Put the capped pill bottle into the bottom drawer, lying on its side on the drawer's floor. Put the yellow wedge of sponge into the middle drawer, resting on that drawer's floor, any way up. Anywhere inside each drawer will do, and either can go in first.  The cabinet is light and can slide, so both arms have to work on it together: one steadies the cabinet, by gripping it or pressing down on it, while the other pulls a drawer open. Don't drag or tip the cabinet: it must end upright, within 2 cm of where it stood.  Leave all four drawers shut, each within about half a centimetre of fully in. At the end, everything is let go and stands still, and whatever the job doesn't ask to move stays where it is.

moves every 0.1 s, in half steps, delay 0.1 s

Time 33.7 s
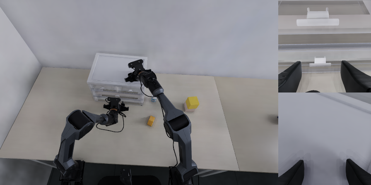C558 R498696406467567567590500544056 L471746384507557582600501490053

R497530488492498494500
R497530488492498494500
R497530488492498494500
R497532488490498494500
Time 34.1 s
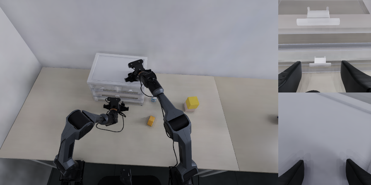C558 R498696406467567567590500544056 L471746384508558581600501490053

R497532488490498494500 L500502502500500500466
R497532488490498494500 L498502504500500500466
R495530488492498494500 L498502504500500500480
R497530488492498494500 L502502502500500500490
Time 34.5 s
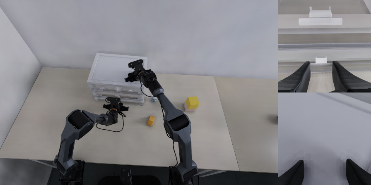C558 R498696406467567567590500544056 L471746384508558581600501490029

R498528490492498494500 L500502502500500500490
R496526490492498494500 L500502502500500500490
R496526490492498494500 L499502486
R496526490492498494500 L499502470
R496526490492498494500 L493504442
R496526490492498494500 L490506418
R496526490492498494500 L490504416
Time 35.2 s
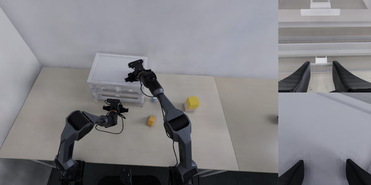C558 R498696406467567567590500544056 L471746380508557582600501490029

R496526490492498494500 L488504412
R496526490492498494500 L488506408
R496526490492498496500 L488506402
R496526490492498494500 L491504428
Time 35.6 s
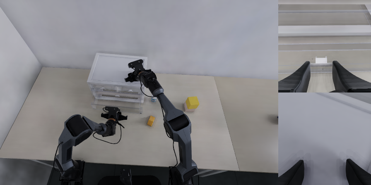C558 R498696406467567567590500544056 L470746367508556582600500490029

R496526490492498494500 L489504428
R498526490492498494500 L488504420
R496526490492498494500 L488506406
R496526490492498494500 L488506406
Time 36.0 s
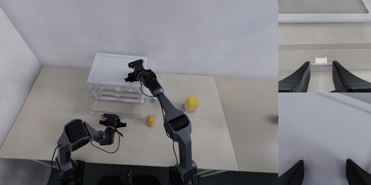C558 R498696406467567567590500544056 L469746355508556582600500490029

R496526490492498494500 L486504413
R496526490492498494500 L489504440
R496526490492498496500 L490504466
R496506490492498496500 L491504484
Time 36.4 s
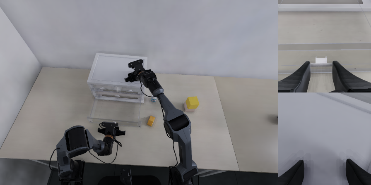C558 R498696406467567567590500544056 L468746344508556583600500490029

R496484490492498494500 L493504488
R502458496494500496500 L493504488
R508432502500500498500 L493504488
R510426506 L494502492
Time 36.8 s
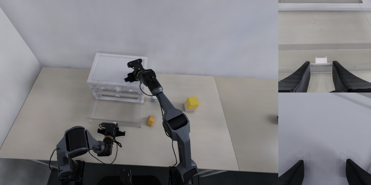C558 R498696404469572562589500545056 L468746343508556583600500490029

R533426525518508507500 L494504494
R556426542529516513500 L496502496
R576426553535520516500 L496502498
R590426554539522518500
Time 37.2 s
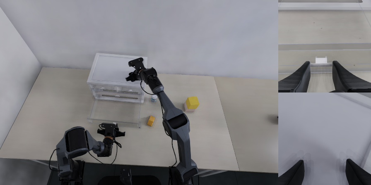C558 R501695405471573562590499543056 L468746342508556582600500490029

R594428552541522516500
R592428546543522516500
R592438536543520516500
R591448528543520514500
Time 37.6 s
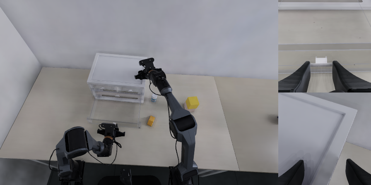C558 R515696411475564572594499534056 L468746342508556582600500490029

R587450524543520512500
R593472516536520508500
R588496504532518509500
R574508497526514507500
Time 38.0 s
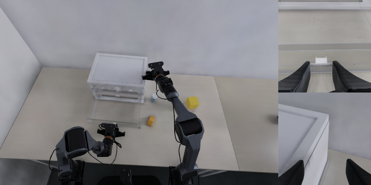C558 R527698412479552583597499525056 L468746342508556582600500490029

R554504490528510507500
R541498484530506505500
R535502480528504505500
R527496477528504507500
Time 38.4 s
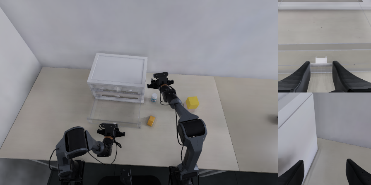C558 R535711406482550585598498522056 L468746342508556582600500490029

R519492473528504509500
R513490471528502507500
R509490468526500507500
R502490464524498507500
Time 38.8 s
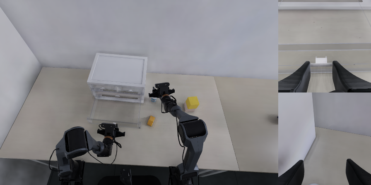C558 R538722398482547587598498521056 L468746342508556582600500490029

R498490464524498507500
R494488460522498509500
R492486458522496509500
R492484460522496509500
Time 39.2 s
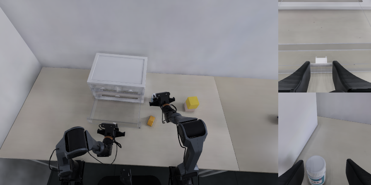C558 R539731387481545587597498522056 L468746342508556582600500490029

R493472478520498509500
R492476496520498507500
R494482508518498507500
R494486510518500507500
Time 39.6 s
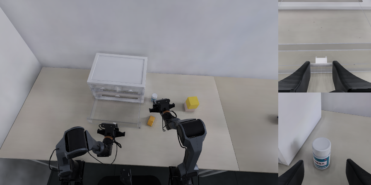C558 R539735380479544587597499524056 L468746342508556582600500490029

R495484512518500507500
R495480514518500507500
R497474516518500507500
R497472518516502507500
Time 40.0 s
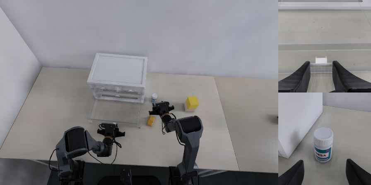C558 R538740379478543587597499525056 L468746342508556582600500490029

R497472518516502507500
R497472518516500507500
R497470518516500507500
R497466520516502507500
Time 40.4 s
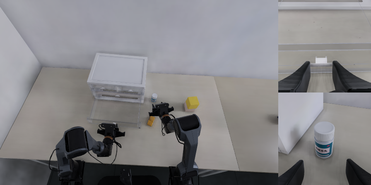C558 R538743378478543587597499525056 L468746342508556582600500490029

R497460520518502507500
R497458520516502507500
R497458522516502507500
R497458522516502507500
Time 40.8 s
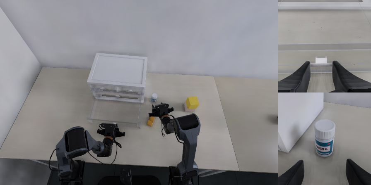C558 R538743378478543587597499525056 L468746342508556582600500490029

R499458522516502507500
R499462520514502507500
R499468516510500506500
R499476512508500504500
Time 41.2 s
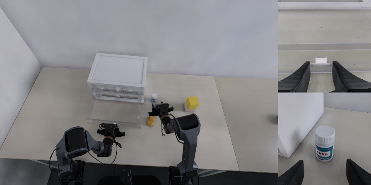C558 R538741379477539589597499525056 L468746342508556582600500490029

R500486508
R500494504
hold
hold
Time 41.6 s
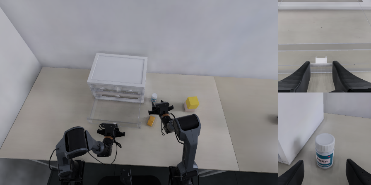C558 R537738380477536590597500525056 L468746342508556582600500490029

hold
R495518522500500500506
R490534538500500500506
R488544545
R493538528
R493528524
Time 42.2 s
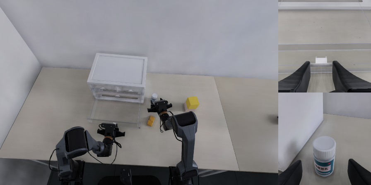C558 R536742386477535591597500525061 L468746342508556582600500490029

R493524524
R493522524
R495524520
R495526514494500498500
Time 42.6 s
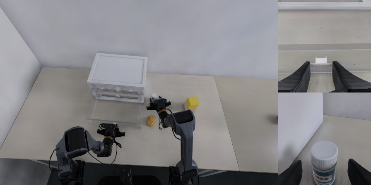C558 R535743391477533591597500525061 L468746342508556582600500490029

R497526512494500498500
R496526510494500498500
R496524510494500498500
R496524510494500498500
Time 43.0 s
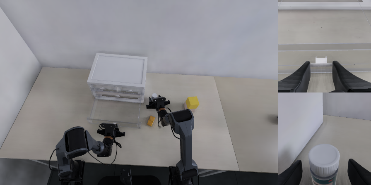C558 R534745394477534591597500525061 L468746342508556582600500490029

R498522506494500498500
R498520500494500498500
R500518496494500498500
R500518494494500498500
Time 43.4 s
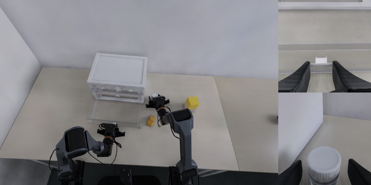C558 R534745396477534591597500525061 L468746342508556582600500490029

R500518494494500498500
R500518496
R500514496
R500508498
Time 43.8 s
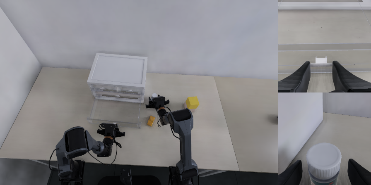C558 R534747395477536591597500525061 L468746342508556582600500490029

hold
hold
hold
R500500500500500500466
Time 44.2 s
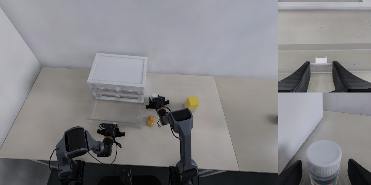C558 R534748395477536590597500525061 L468746342508556582600500490029

R500500500500500500466
R500500500500500500480
R498500500500500500491
R500500500500500500491
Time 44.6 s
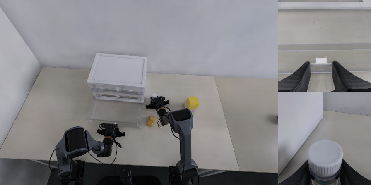C558 R534748395477536590597500525036 L468746342508556582600500490029

R500500500500500500491
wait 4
R508458498
R516416497498500502490
R511408481489506515490
R504420466481510525490
R492452452473512531490
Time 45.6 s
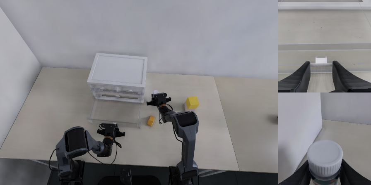C558 R535736395477538590597505523036 L468746342508556582600500490029

R484470449469514533490
R478478447468514535490
R476478447468516537490
R476478451470518537490
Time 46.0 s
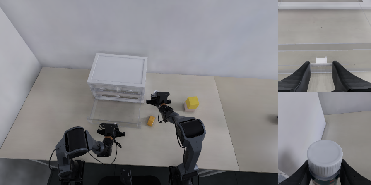C558 R532729387476548585596526513036 L468746342508556582600500490029

R476478451470518535490
R474480453470518535490
R474480455467520533490
R472480461467520533490
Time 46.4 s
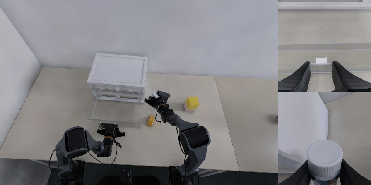C558 R528726380474557578589545496036 L468746342508556582600500490029

R470478465469520531490
R469480469469522531490
R469484467469522529490
R469488469467524527490
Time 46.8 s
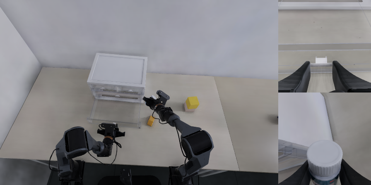C558 R523724374473567569578557476036 L468746342508556582600500490029

R469492469467524527490
R469496471465524524490
R469498473465522520490
R467502475463524520490
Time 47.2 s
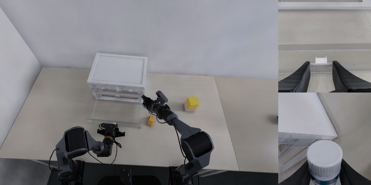C558 R518724370472575559565561454036 L468746342508556582600500490029

R465510476463526518490
R463518476461526516490
R461520476459526514490
R455518478458526512490
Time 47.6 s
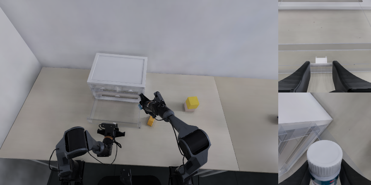C558 R512725366472584547550554433036 L468746342508556582600500490029

R451518480458526510490
R447518480458528508490
R443520481458528508490
R437520481458528506490
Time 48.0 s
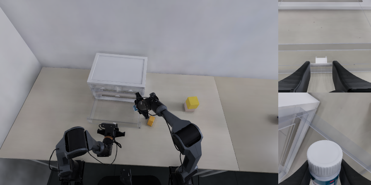C558 R504728364473591531536540416036 L468746342508556582600500490029

R433520481458528504490
R441536481464524502490
R453550480470520501490
R467554483476514499490
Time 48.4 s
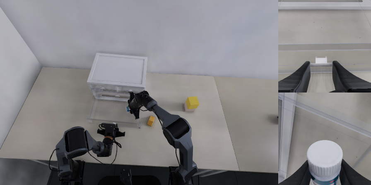C558 R493733362474595516522522405036 L468746342508556582600500490029

R483550489486508499490
R494540492492504500490
R498532494
R500530494
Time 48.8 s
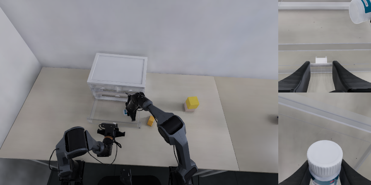C558 R490740361475596510517514403036 L468746342508556582600500490029

R502530494
R504528494
R504526494
R504524494
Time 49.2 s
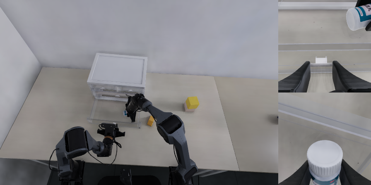C558 R490744361474596510516514402036 L468746342508556582600500490029

R504524494
R504518494
R504514494
R504508494
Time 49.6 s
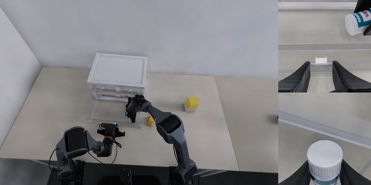C558 R490747361474596510517514402036 L468746342508556582600500490029

R504506494
R504508494
R504508494
R502504494
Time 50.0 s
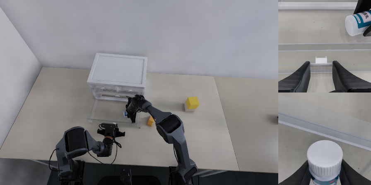C558 R490747361474596510517514402036 L468746342508556582600500490029

R502502496
hold
hold
hold
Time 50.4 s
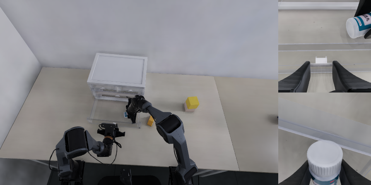C558 R490748360475596509517513402036 L468746342508556582600500490029

hold
R500500500502500500515
R500500500502500500515
R498498500500500500509
hold
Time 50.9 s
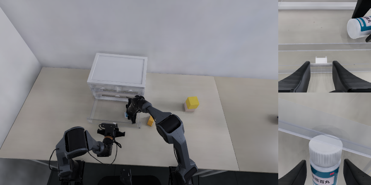C558 R490748360475596509517514402049 L468746342508556582600500490029

hold
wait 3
R498466504
R498438504
R498428502
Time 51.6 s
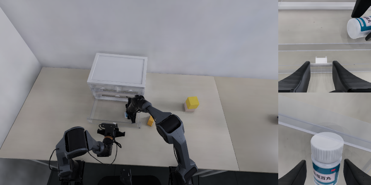C558 R490746360474596509517514402050 L468746342508556582600500490029

R496422502506494500500
R492422498508488500500
R492432498510486500500
R482436497516476501500
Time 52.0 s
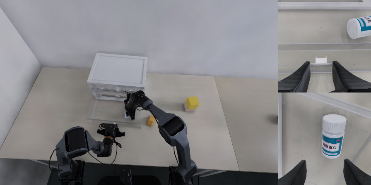C558 R488733361473596511519517403050 L468746342508556582600500490029

R474436497522468501500
R468434497526460501500
R466430500528458503500
R468428499530458503500
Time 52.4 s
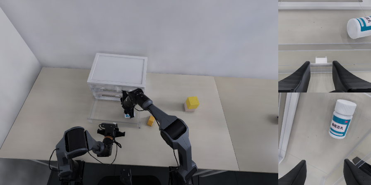C558 R483722360469594516535527410050 L468746342508556582600500490029

R470430499532458501500
R474430501532458501500
R476430503534458498500
R480432507534460496500
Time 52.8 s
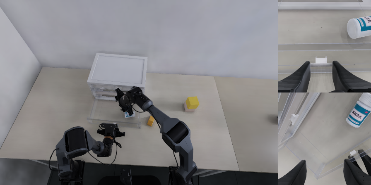C558 R478710360462590523553542426050 L468746342508556582600500490029

R484432507536460496500
R488434511536460494500
R491436514536462494500
R495440520538462492500
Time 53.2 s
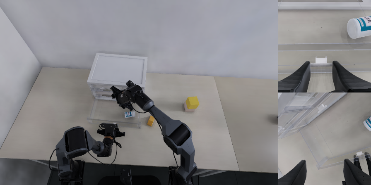C558 R475700361457585530568553448050 L468746342508556582600500490029

R499444524538464490500
R503448530540464488500
R508448536539466486500
R514452541539466484500
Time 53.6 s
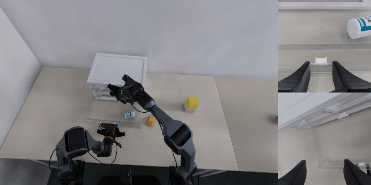C558 R473691364453580537578557475050 L468746342508556582600500490029

R520456549539468482500
R526466555539470478500
R529474559539472476500
R535484565537474474500
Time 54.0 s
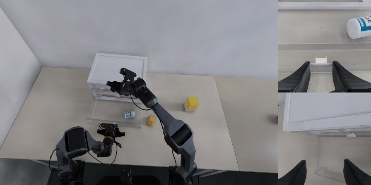C558 R475683370452576545585553502050 L468746342508556582600500490029

R537488570537474472500
R546494578537476470500
R550498582537476468500
R556504584533478467500
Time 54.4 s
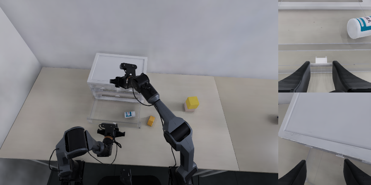C558 R481681379455573551589538524050 L468746342508556582600500490029

R558506584531480467500
R547506568523486473500
R551510564521488473500
R557516566519488473500
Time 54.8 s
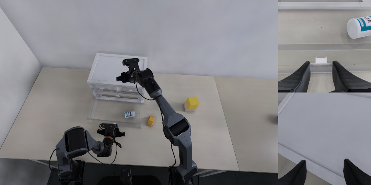C558 R488682391461572557590519538050 L468746342508556582600500490029

R557518564519490473500
R543538560515492479500
R526558555511496485500
R514560547510496490500
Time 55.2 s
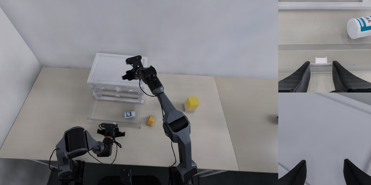C558 R495686399466572561589505545050 L468746342508556582600500490029

R510562534506498494500
R509558522
R509550516
R509542514
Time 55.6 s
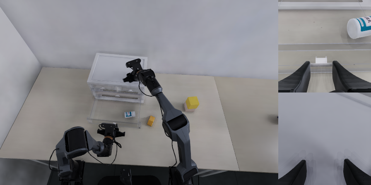C558 R495695402467572561589501546050 L468746342508556582600500490029

R511532512 L503500514
R510538508 L503500526
R512538505 L502500554
R512536503496502494500 L505498576
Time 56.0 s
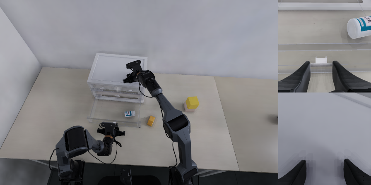C558 R495696404466569564589501546050 L468746344508557582600500490029

R512536503494502494500 L507498574
R512536503494502494500 L507498578
R514536503494502494500 L508498584
R512536503494502494500 L508498592
